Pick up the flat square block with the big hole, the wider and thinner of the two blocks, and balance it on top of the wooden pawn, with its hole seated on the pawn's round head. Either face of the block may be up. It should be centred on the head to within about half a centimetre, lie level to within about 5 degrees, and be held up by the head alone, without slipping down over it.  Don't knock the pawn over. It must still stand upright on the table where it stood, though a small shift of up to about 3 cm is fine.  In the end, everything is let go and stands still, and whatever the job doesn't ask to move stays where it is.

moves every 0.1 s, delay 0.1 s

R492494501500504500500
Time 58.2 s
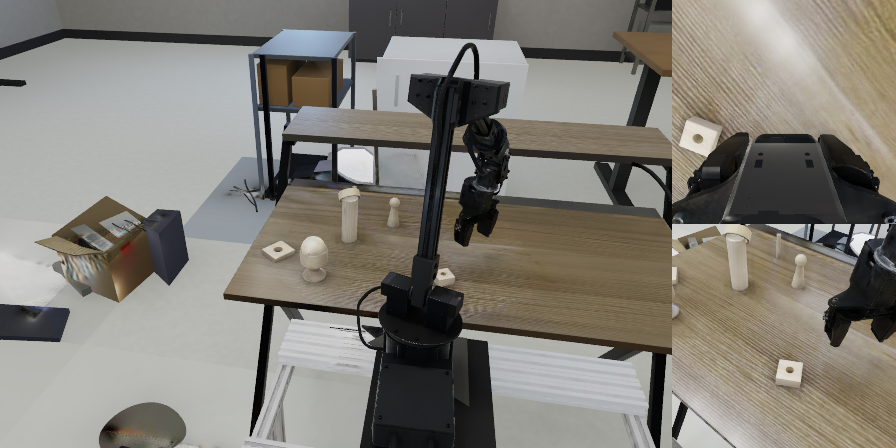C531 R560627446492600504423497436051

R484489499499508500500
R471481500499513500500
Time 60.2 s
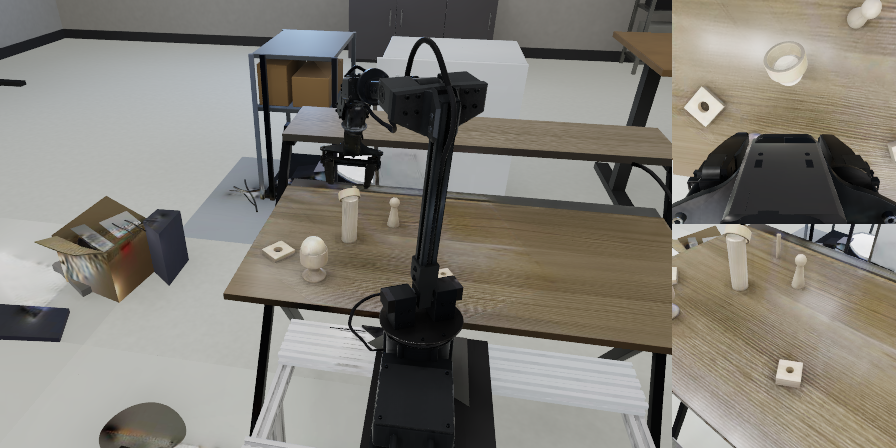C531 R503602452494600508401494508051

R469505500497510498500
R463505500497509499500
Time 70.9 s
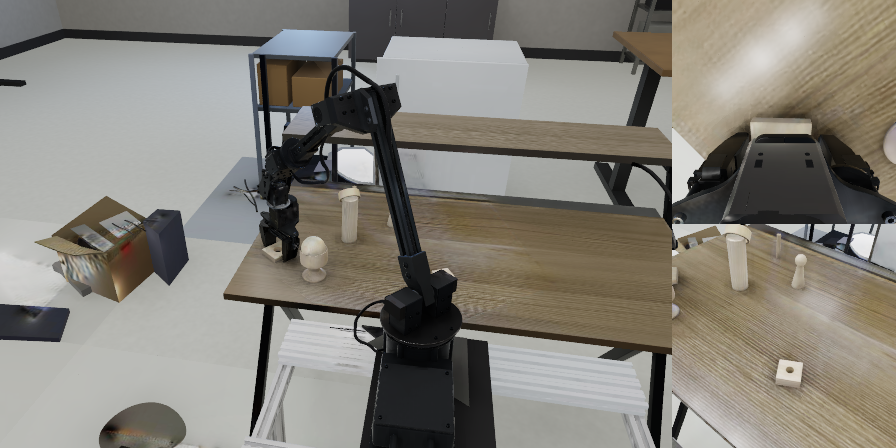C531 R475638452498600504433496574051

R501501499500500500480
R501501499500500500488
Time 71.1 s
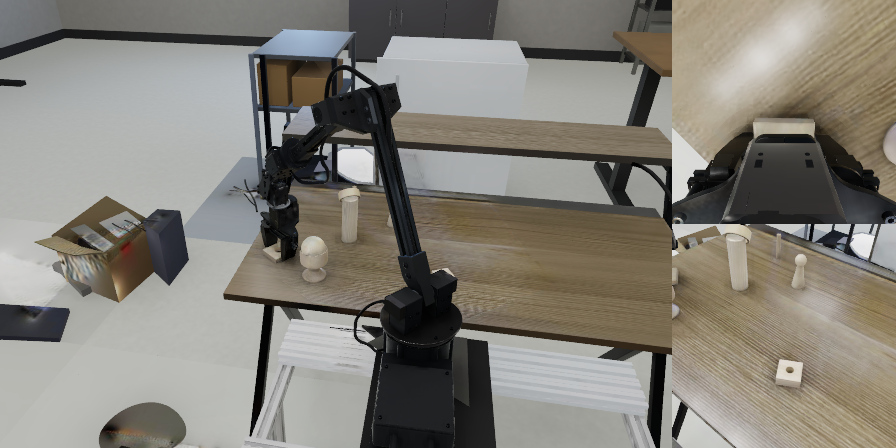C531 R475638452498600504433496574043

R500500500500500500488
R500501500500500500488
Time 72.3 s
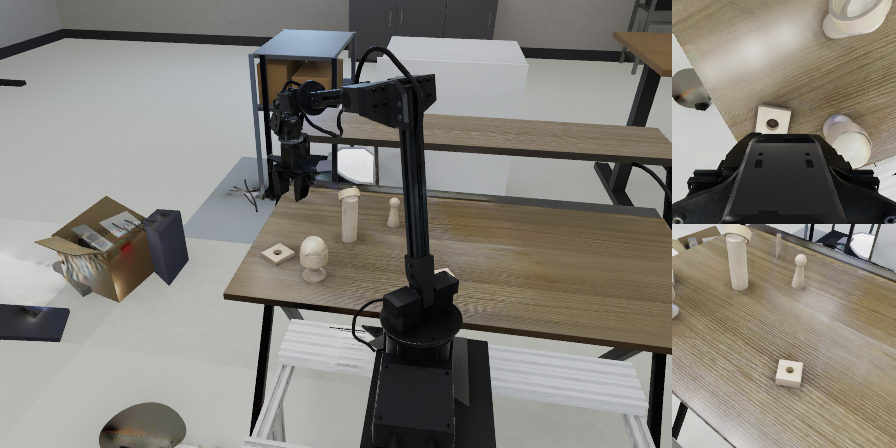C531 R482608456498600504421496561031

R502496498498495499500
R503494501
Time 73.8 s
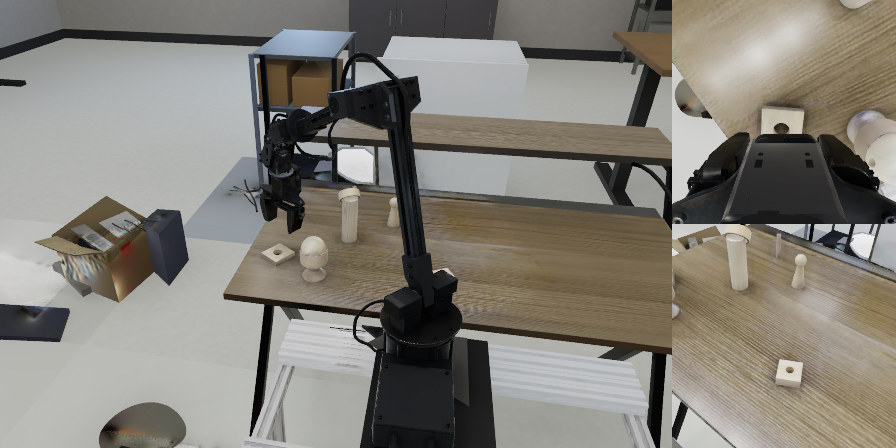C531 R477624452499600503424497565050

R498512499
R499511498500502499500
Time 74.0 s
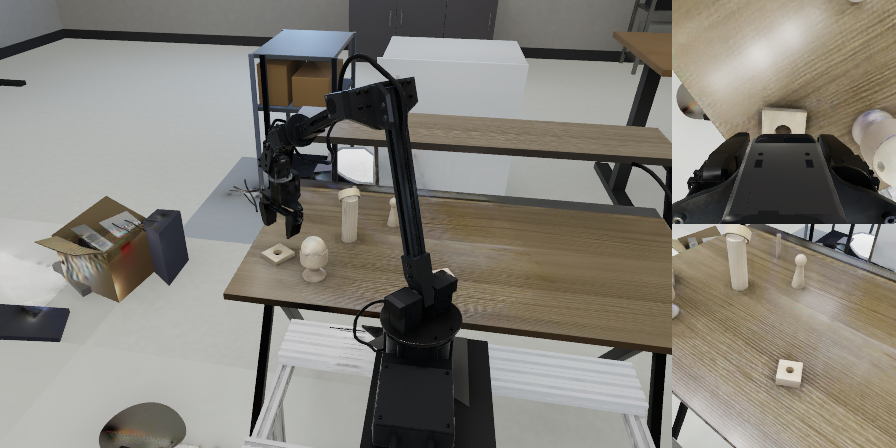C531 R476626452498600503425497567050

R499509499500503499500
R500507499
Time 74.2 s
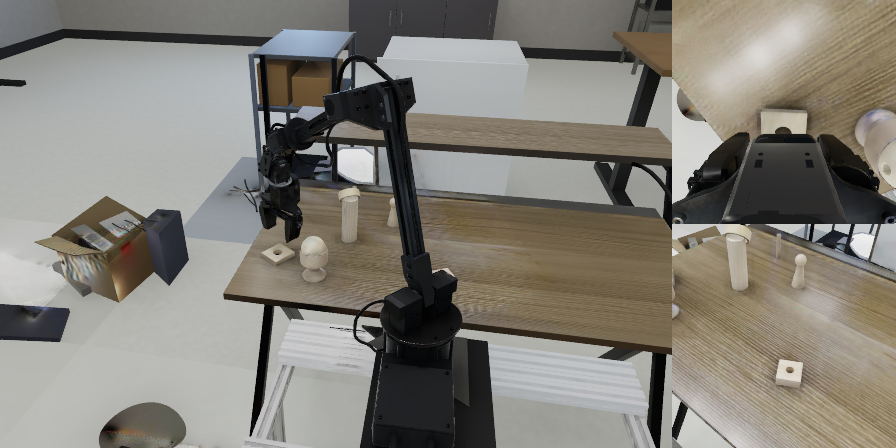C531 R476628451499600503427497568050

R500507500500501500500
R500508500500502500500
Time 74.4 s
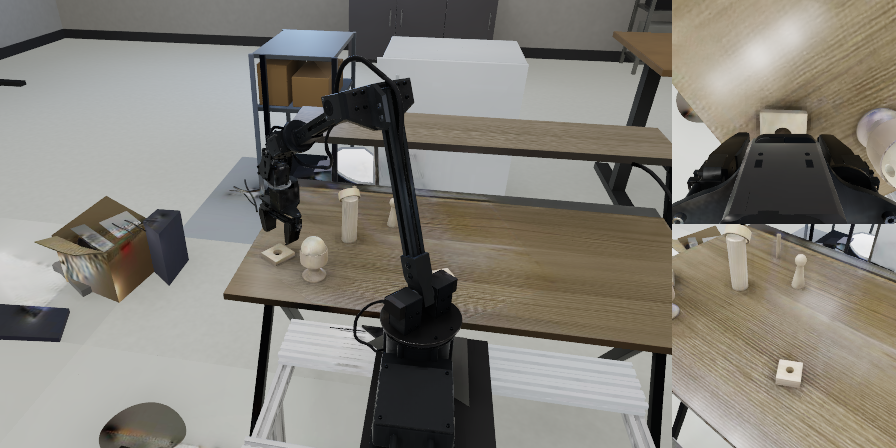C531 R476628451498600504427496569050

R500506499
R500505499
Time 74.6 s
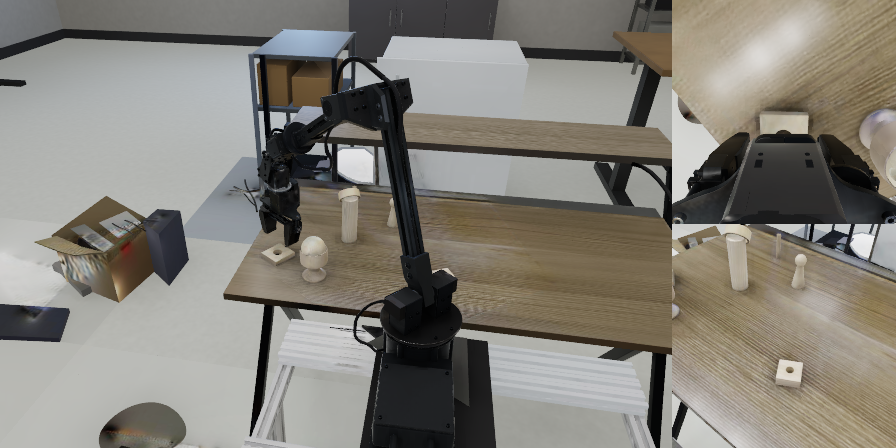C531 R476630451499600503428497570050

R500504500
R500503500
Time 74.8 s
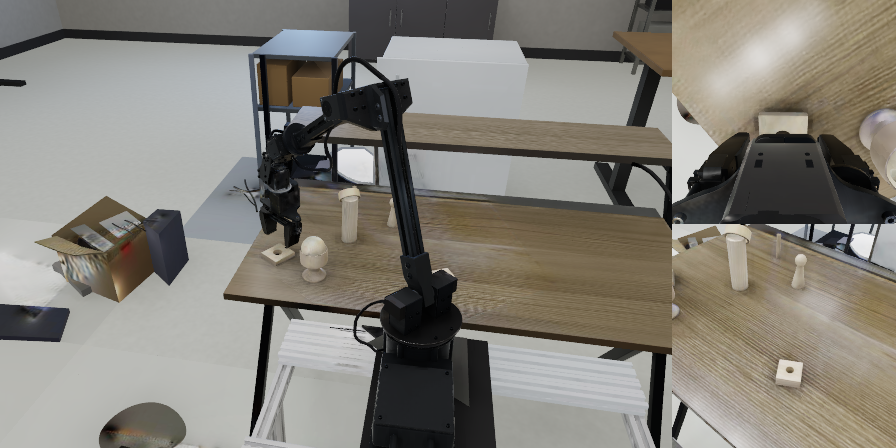C531 R476630451499600503429497570050

R500502500
hold
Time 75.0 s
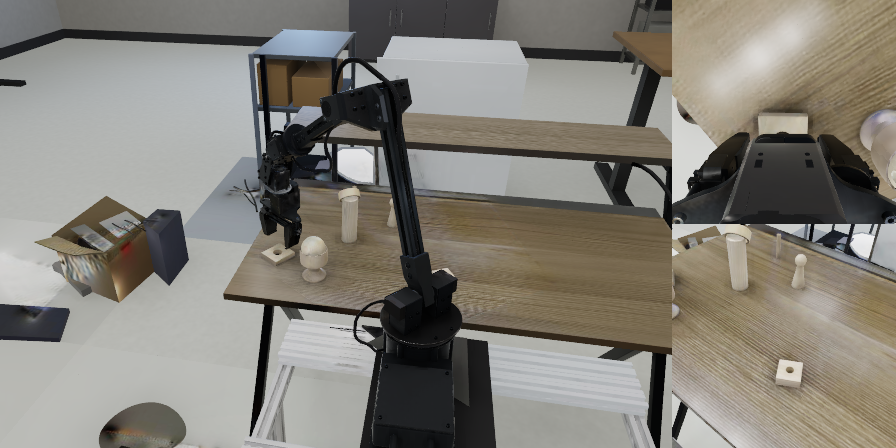C531 R476631451499600503429497570050

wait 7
R498501498
R495502496
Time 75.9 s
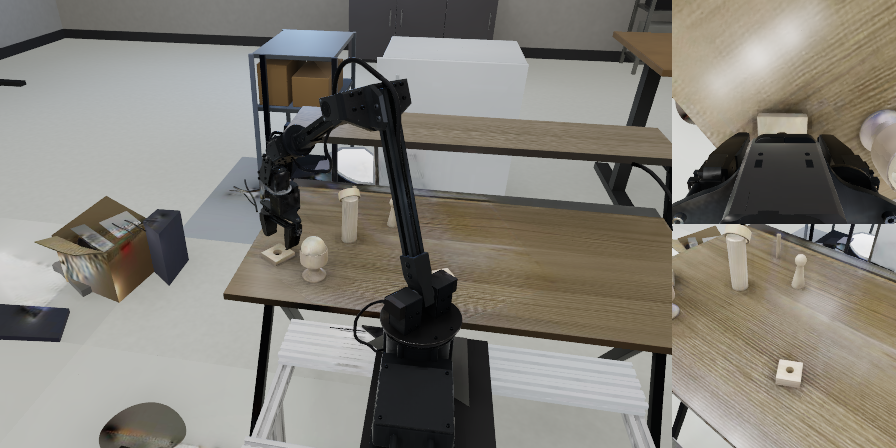C531 R476631451499600503429497570050

R495502496
R498503497
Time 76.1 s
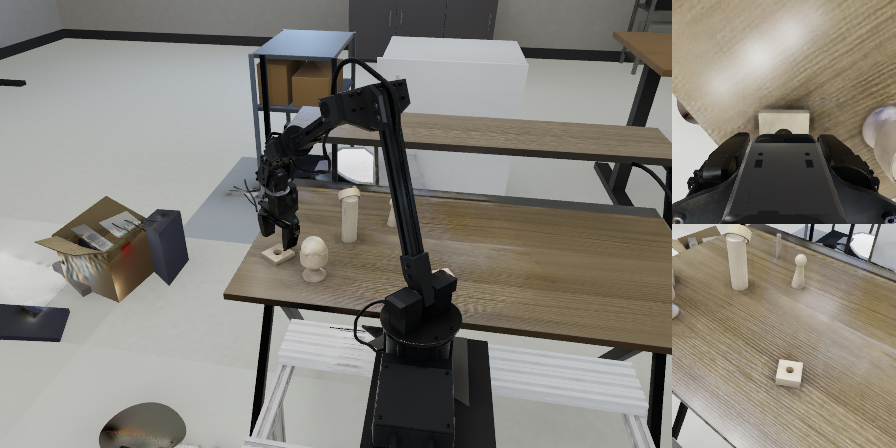C531 R475631450499600503429497570050

R500504499
R501505500
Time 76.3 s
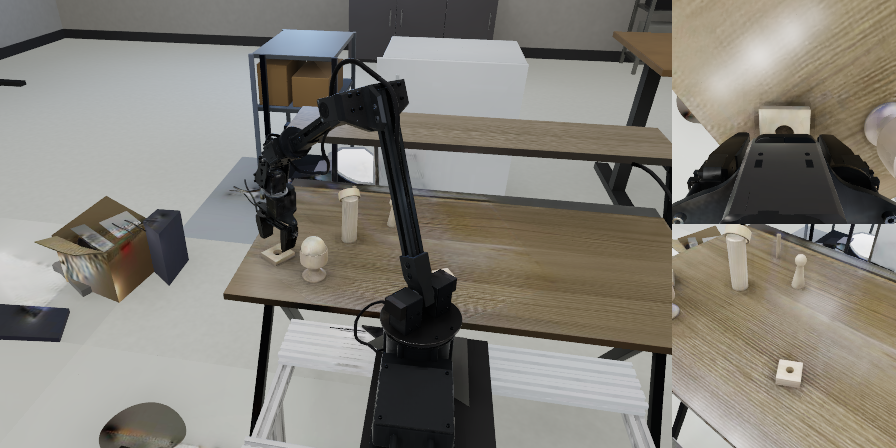C531 R474632450498600503429497570050

R501506500
R500506499
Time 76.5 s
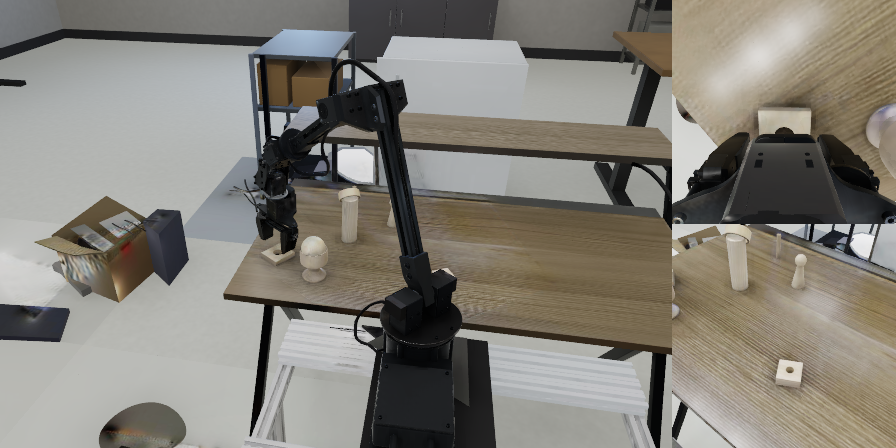C531 R474633450499600503429497570050

R500506499
R501505500
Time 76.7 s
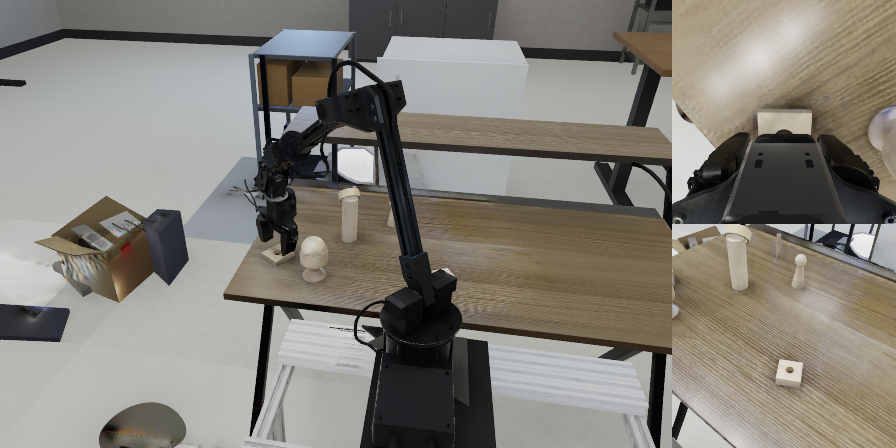C531 R474634450499600503429497570050

R501504500
R500504499
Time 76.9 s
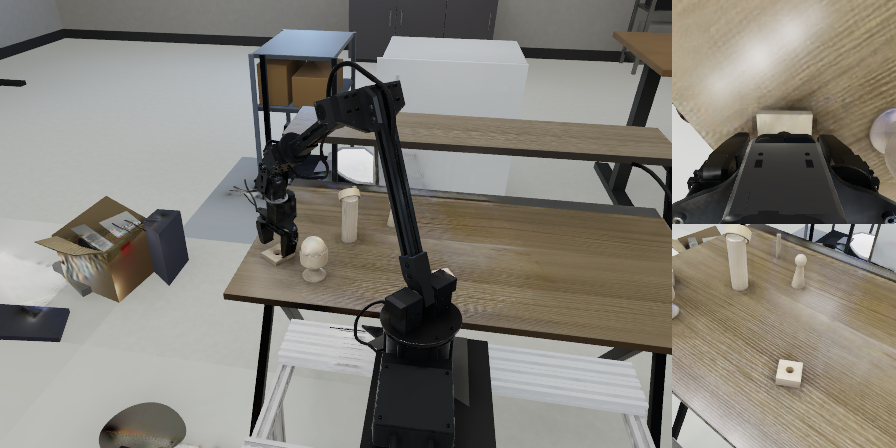C531 R474634450499600503429497570050

R500505499
R501505500
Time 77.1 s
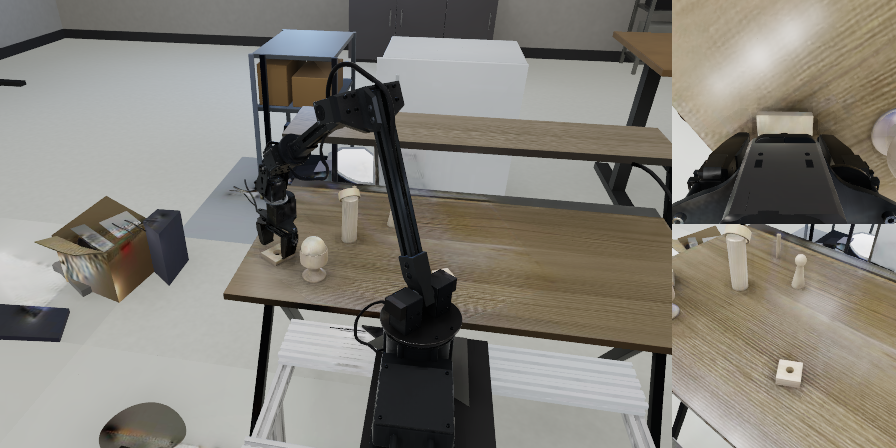C531 R474635450499600503429497570050

R501504500
R501504499
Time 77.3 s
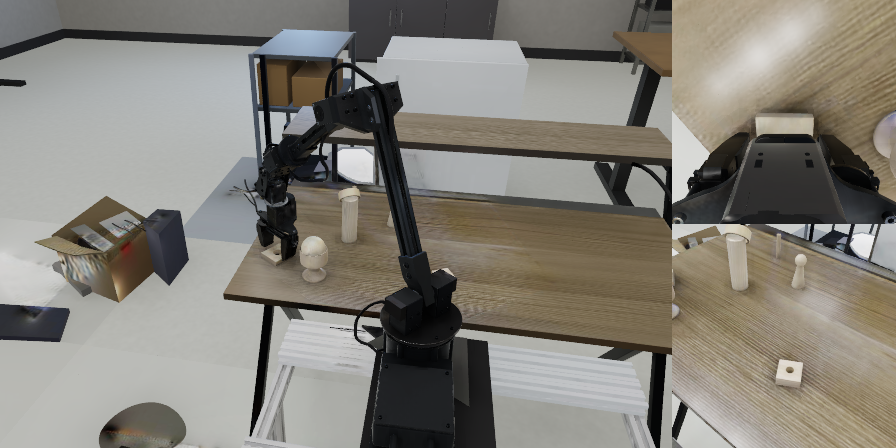C531 R474636450499600503429497570050

R500504499
R501505499
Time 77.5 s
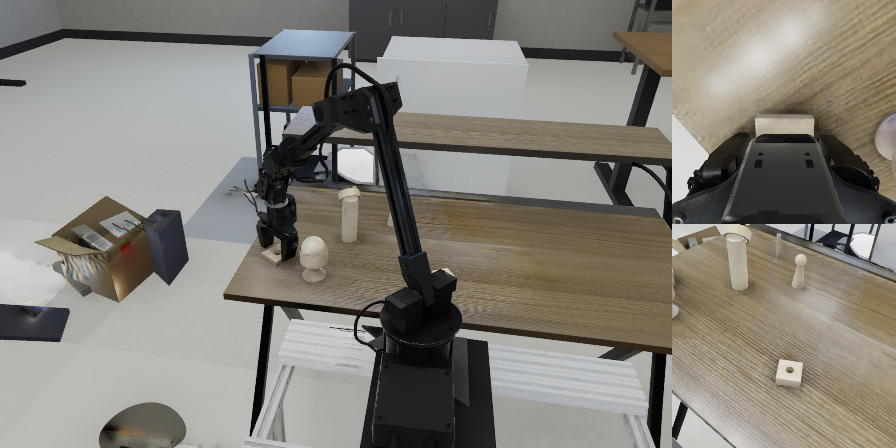C531 R474637450499600503429497570050

R501505500
R501504499
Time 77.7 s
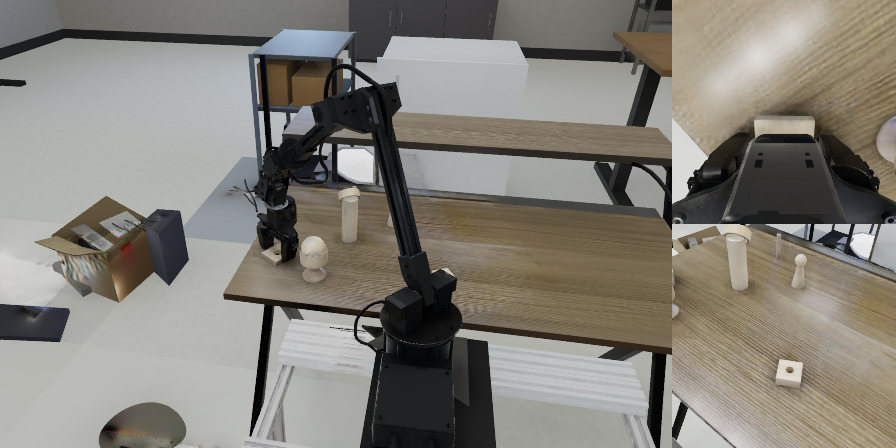C531 R474638450499600503429497570050

R500504500
R500500500
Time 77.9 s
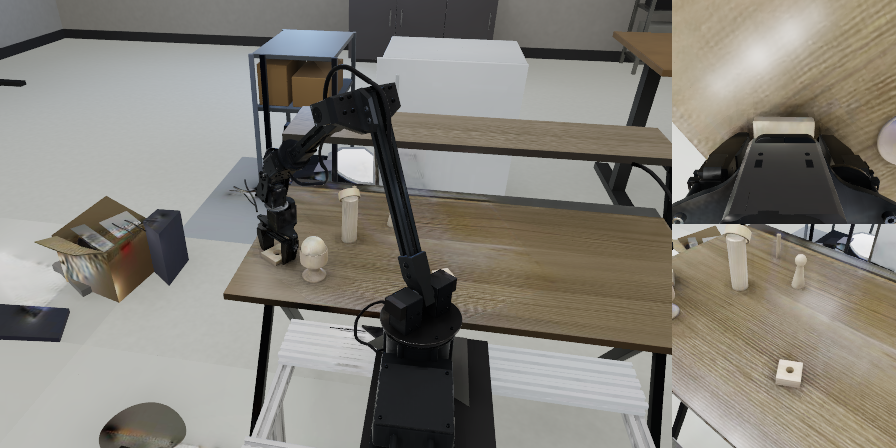C531 R474638450499600503429497570050

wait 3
R500501500500500500480
R500501500500500500480
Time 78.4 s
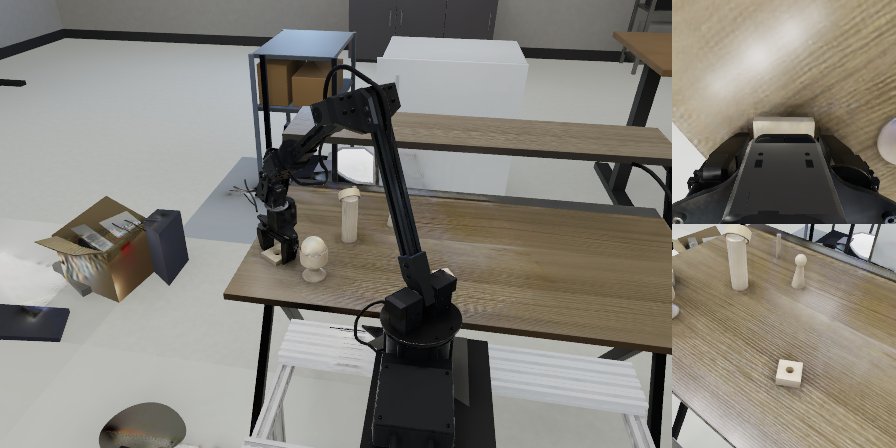C531 R474638450499600503429497570043

R500501500500500500488
R500501500500500500488
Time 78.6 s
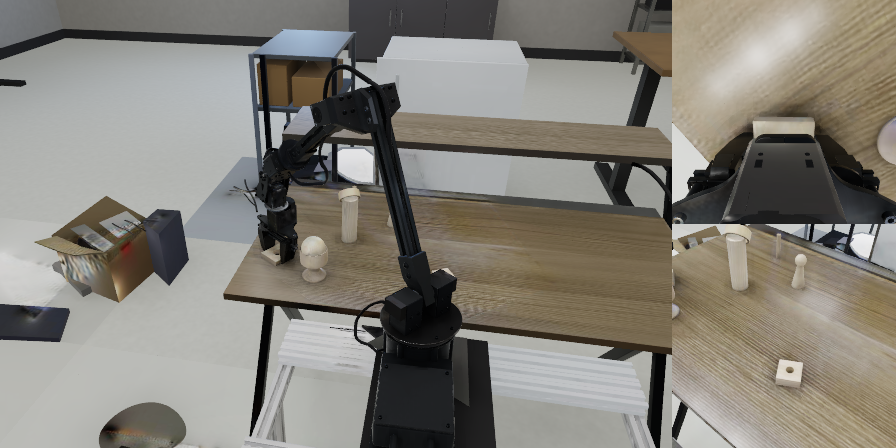C531 R474638450499600503429497570043

R500501500500500500488
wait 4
R500493500500498500490
R500486500500496500490
R501473500500494500490
R501462500500491500490
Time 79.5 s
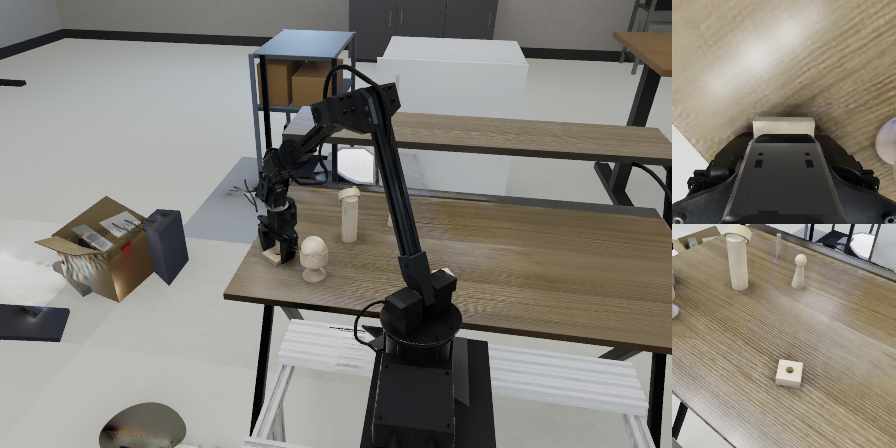C531 R475636449501600501426500567043

R503450504501491501490
R507444507501491501490
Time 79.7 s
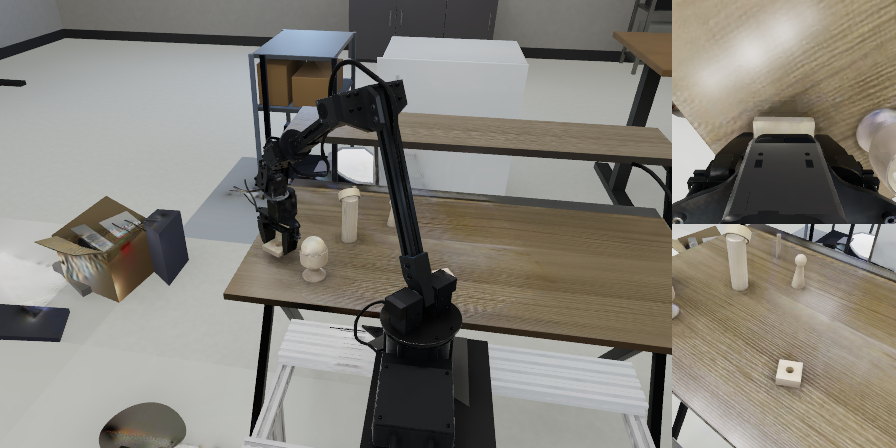C531 R475628449501600500421501562043

R515441511502492502490
R522441514502492502490
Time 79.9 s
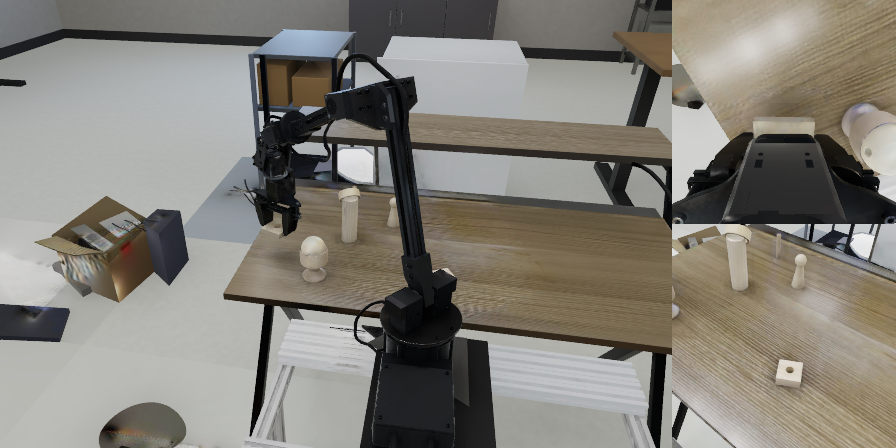C531 R477618449501600500416500554043

R533447519502493501490
R539453522501493501490
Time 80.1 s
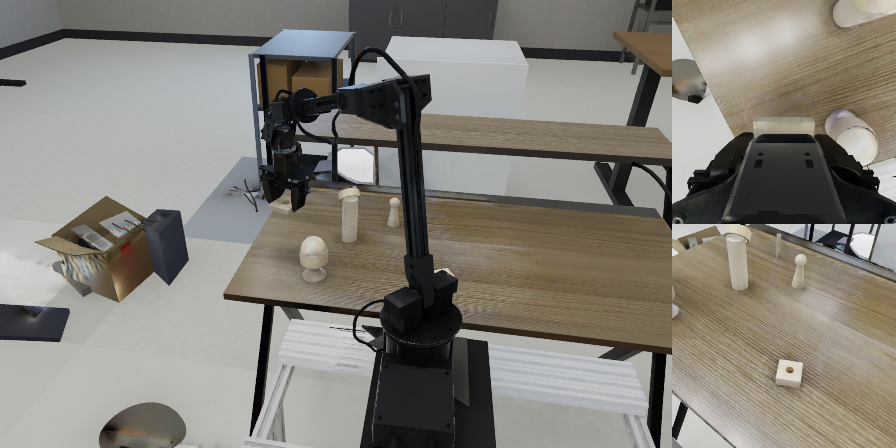C531 R482608453500600501413500549043

R540466521501495501490
R538476519501497501490
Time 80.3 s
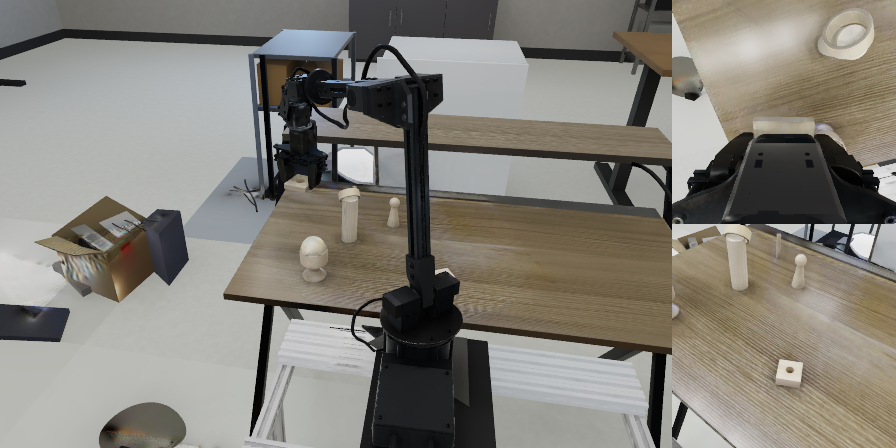C531 R489602458500600501410500544043

R536481516500497501490
R524486511
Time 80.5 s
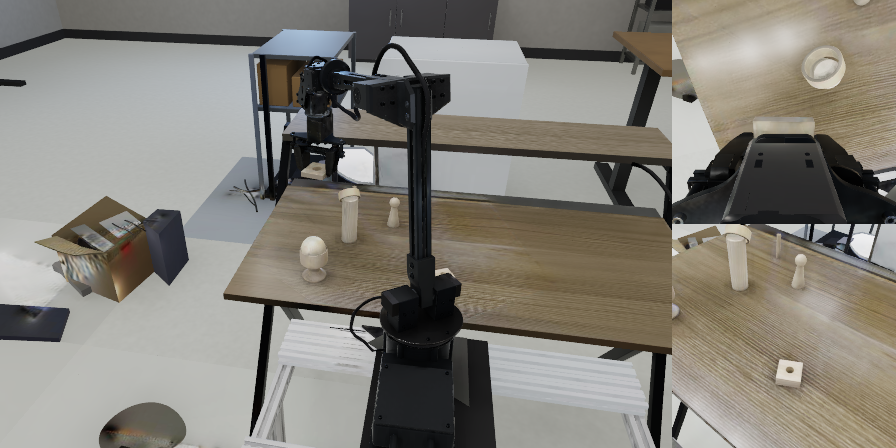C531 R496599461501600501408500540043

R525492511501498501490
R530495513500495500490
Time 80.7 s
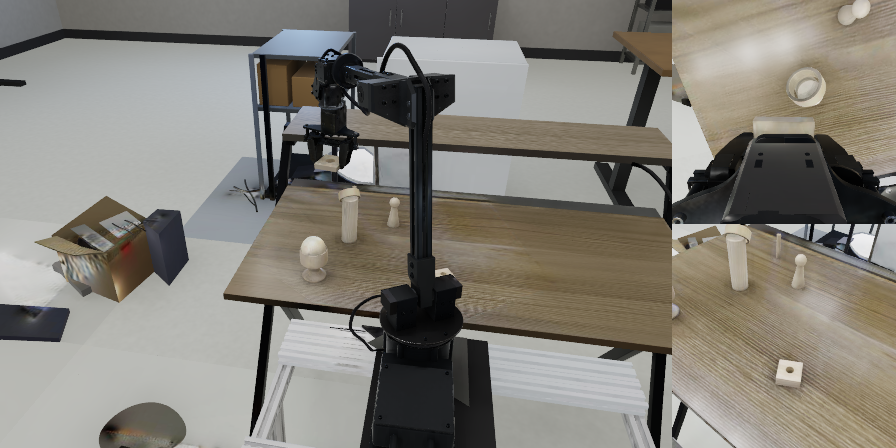C531 R499598463500600502407500538043

R537495516500497500490
R526495511
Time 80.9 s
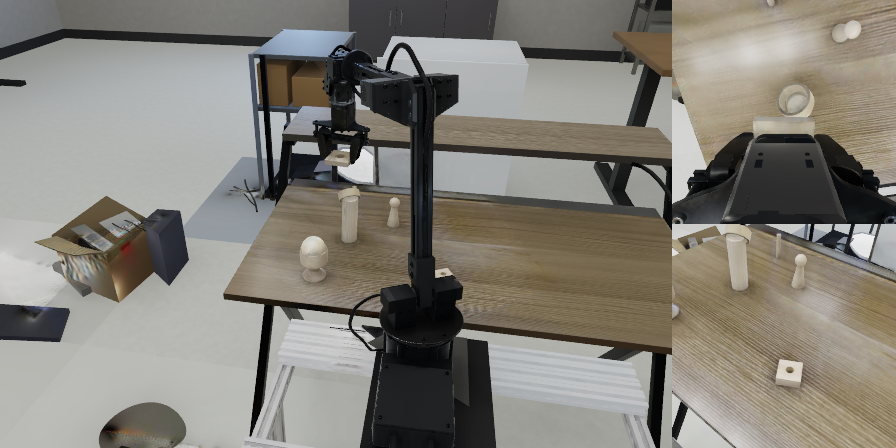C531 R504596466500600503406499535043

R525502510499498501490
R529506512499495501490
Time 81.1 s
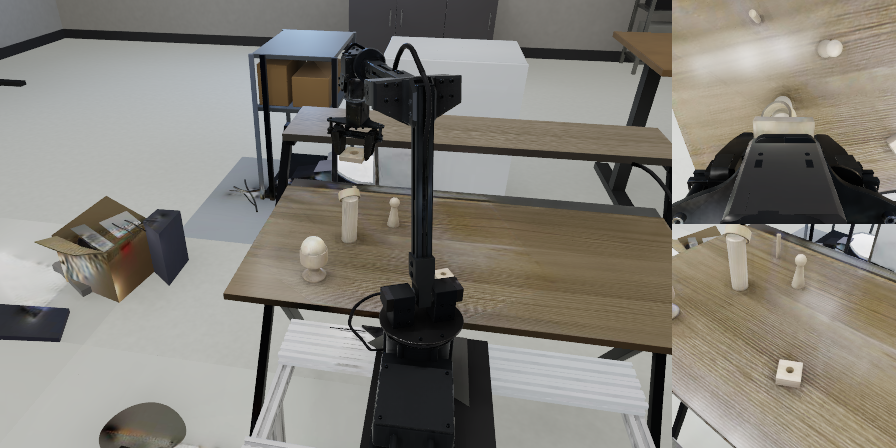C531 R510597468501600503405499532043

R535509515499497500490
R526505510
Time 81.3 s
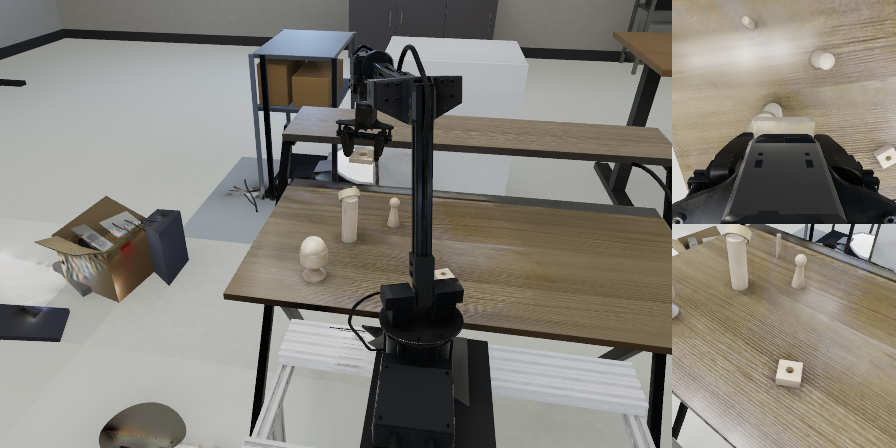C531 R516599471501600501404501529043

R521511509500498501490
R523518511500495501490
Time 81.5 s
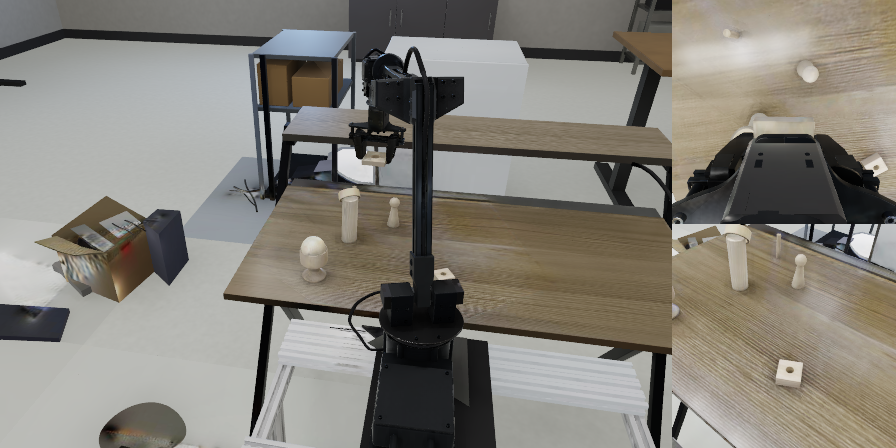C531 R519601473501600502404501527043

R527522512500496501490
R520514507
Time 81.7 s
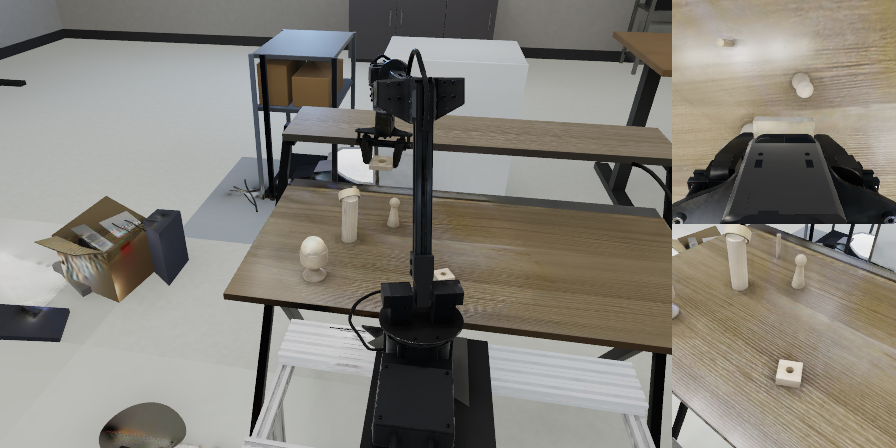C531 R524606476501600502403501523043

R512513503499498501490
R508516503500495501490
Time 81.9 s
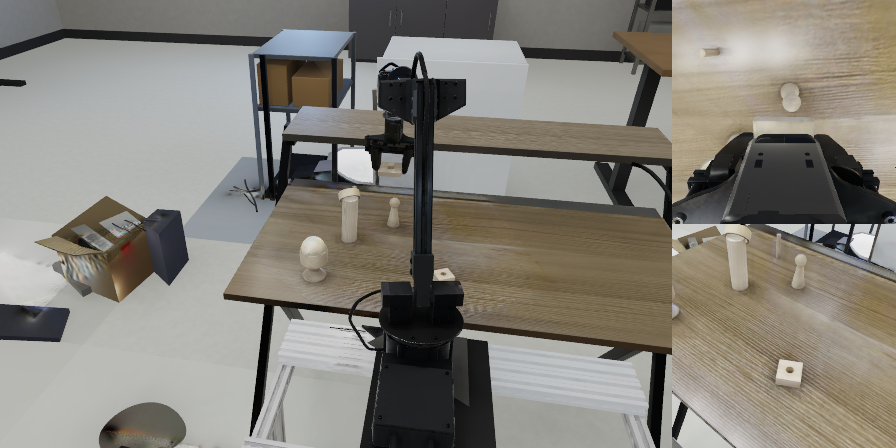C531 R526608477501600502402501521043

R508517502500496500490
R507513500499497500490
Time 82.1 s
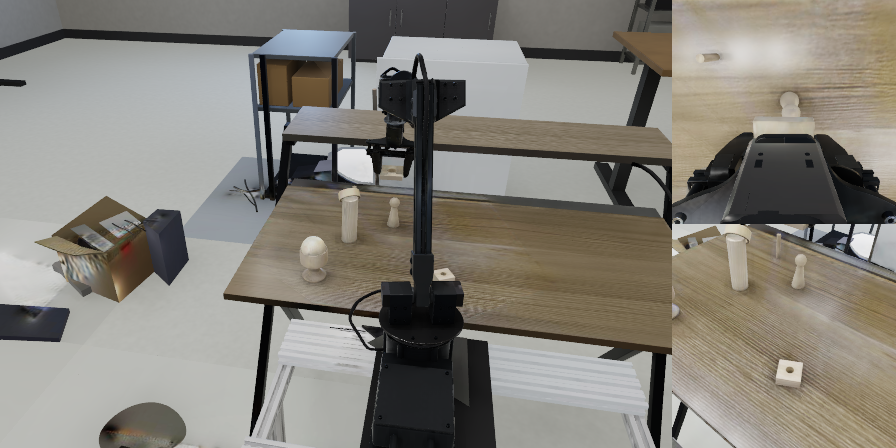C531 R527612478501600503402500518043

R505510500499496501490
R504508499499496501490
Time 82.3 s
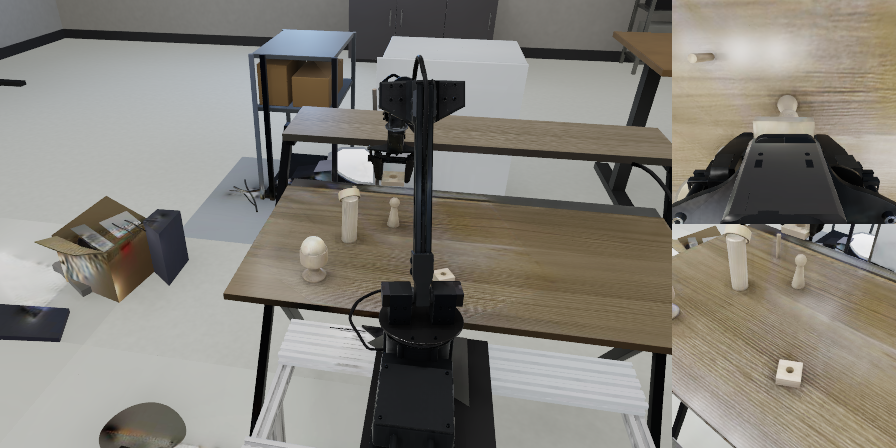C531 R528614478501600502401501514043

R503507499500497500490
R502506499500497500490
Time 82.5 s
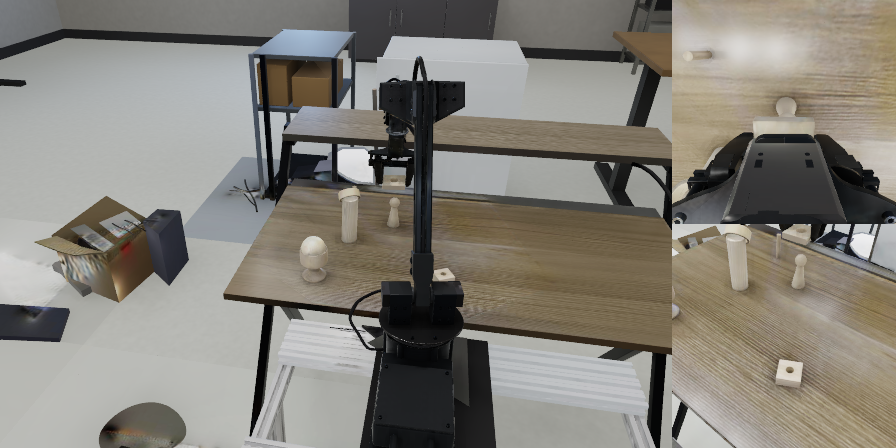C531 R528616478501600502401501512043

R502503499
R502503499499498501490
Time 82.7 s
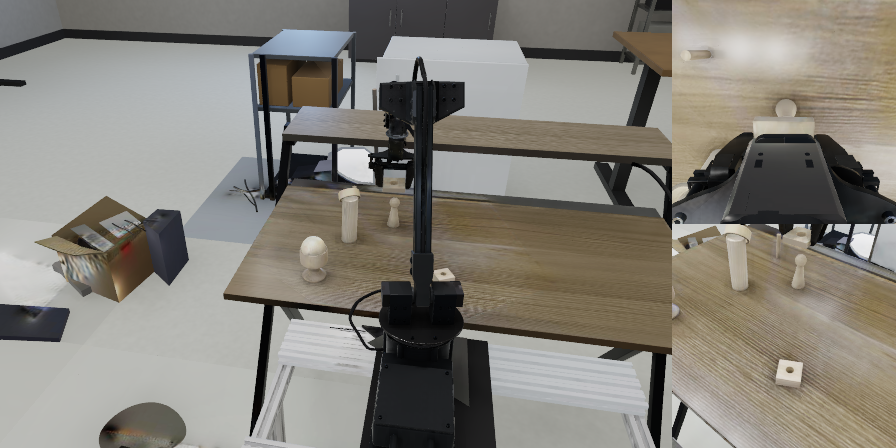C531 R528617478501600502401501511043

R502504499500496501490
R502503499
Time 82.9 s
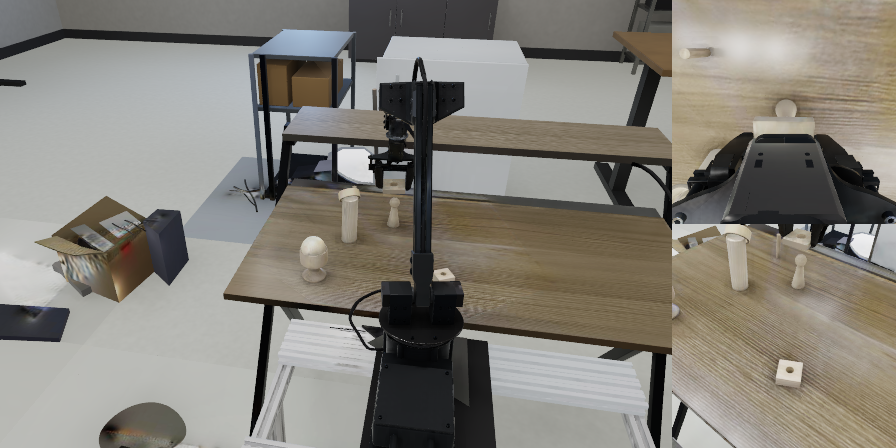C531 R528618478501600502400501508043

R502502498
R502501499
